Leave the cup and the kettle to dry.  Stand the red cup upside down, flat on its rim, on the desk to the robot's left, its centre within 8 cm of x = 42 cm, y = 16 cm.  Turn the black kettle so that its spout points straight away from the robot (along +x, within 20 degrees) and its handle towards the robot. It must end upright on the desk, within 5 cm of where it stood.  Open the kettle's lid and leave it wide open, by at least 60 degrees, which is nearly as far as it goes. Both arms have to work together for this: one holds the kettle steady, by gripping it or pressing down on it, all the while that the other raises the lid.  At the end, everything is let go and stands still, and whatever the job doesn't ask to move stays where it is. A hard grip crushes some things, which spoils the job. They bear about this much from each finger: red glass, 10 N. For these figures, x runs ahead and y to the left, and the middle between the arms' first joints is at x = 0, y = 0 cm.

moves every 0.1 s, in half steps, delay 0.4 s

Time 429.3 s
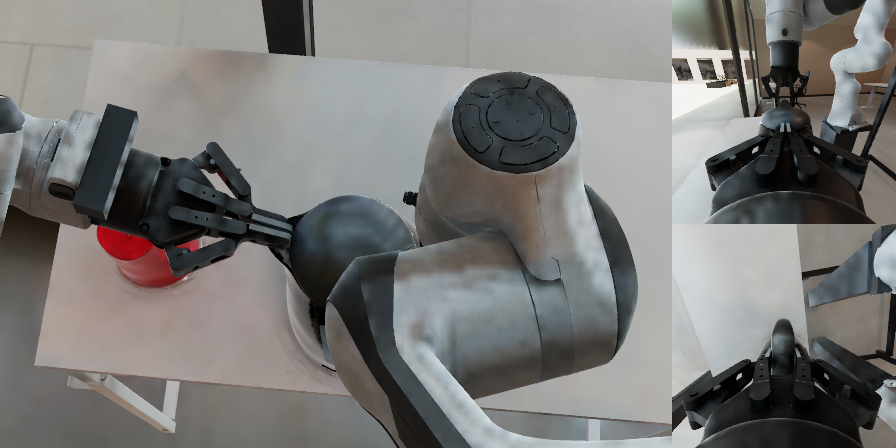C572 R525707305502600500476501403032e552586205 L487703314596514477476501403001e429596260

R472502505 L544462480
R472502505 L544464480
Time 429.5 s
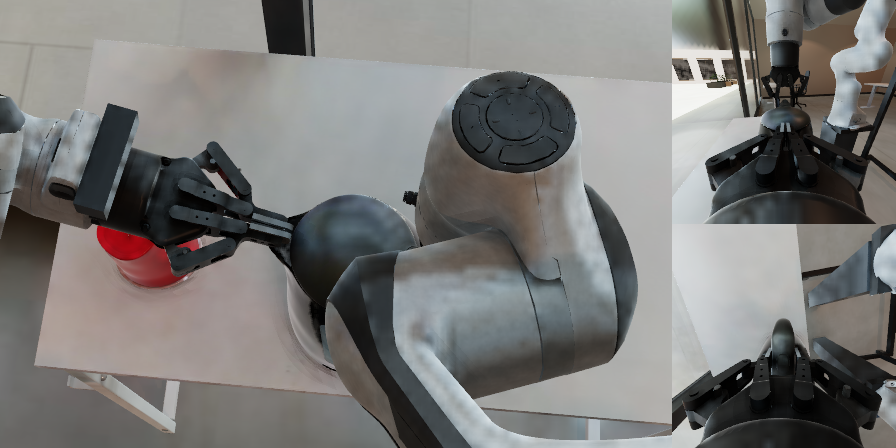C572 R525707305502600500476501403032e552586205 L487703314596514477476502403001e429596260

R470502503 L544464478494498499499
R470502503 L544464478494498497499
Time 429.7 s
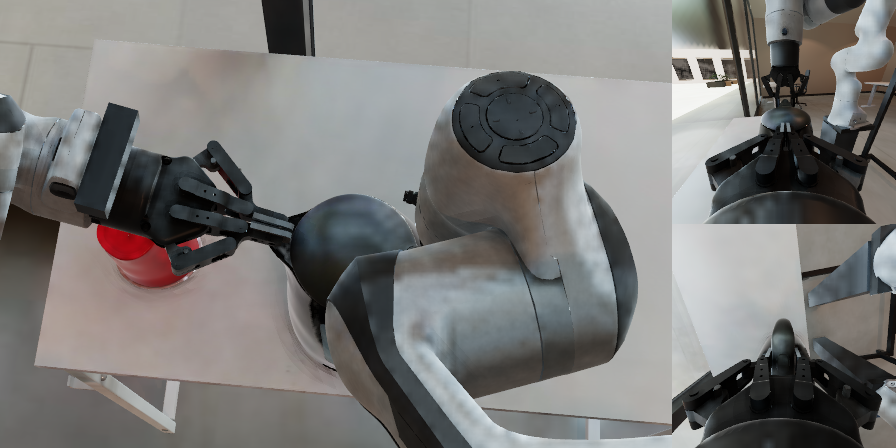C572 R525707305502600500475501403032e552586205 L488703315596515477476502403001e429596259

R470502503 L544464478494498497499
R470502503 L544468478494498497499
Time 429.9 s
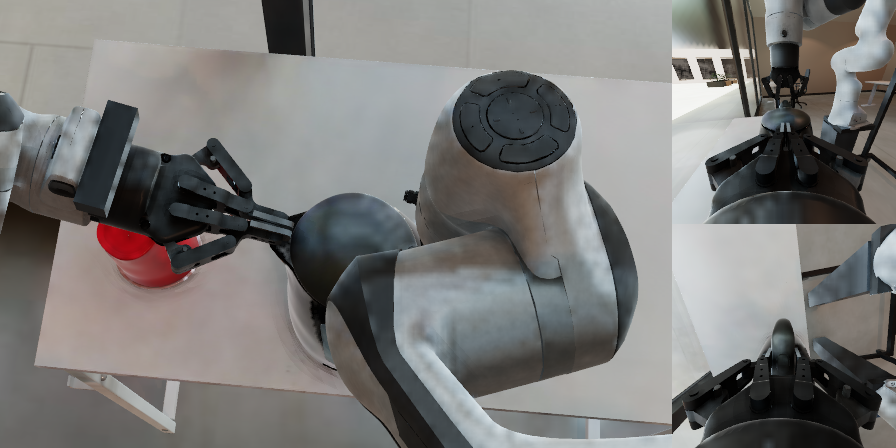C572 R525707305502600500475501403032e551586205 L488701315596516477476503403001e430595258

R470502503 L544468478492498497499
R470502503 L544468478491498495499
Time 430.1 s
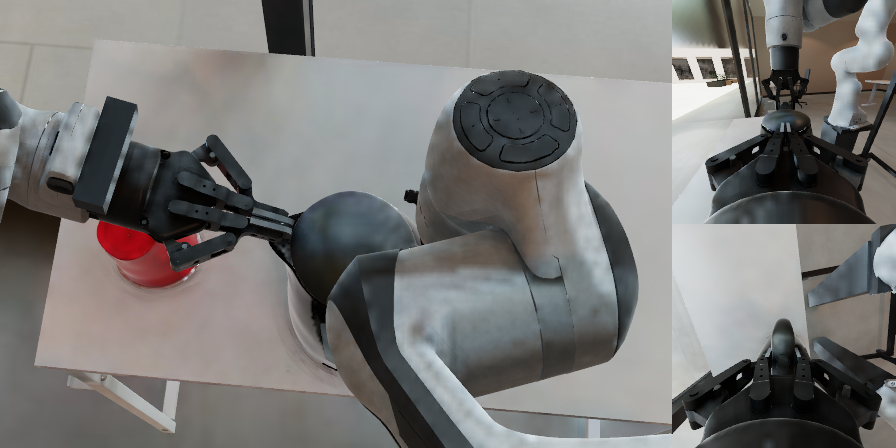C572 R525707305502600500475501403032e551586205 L488700315596516477476503403001e430594256

R470502503 L542472478491498495499
R470502503 L542476478491498495499
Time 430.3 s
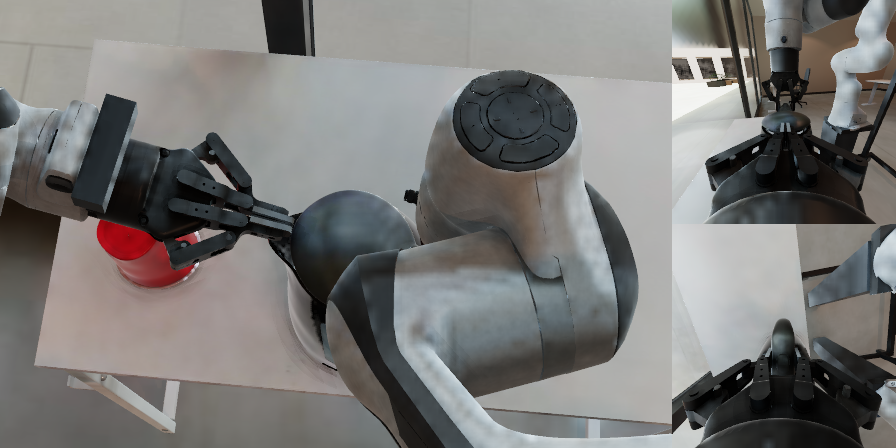C572 R525707305502600500475501403032e551586205 L488699315596517477476503403001e430594256

R470502503 L542480478491498495499
R470502503 L542482478491500495499
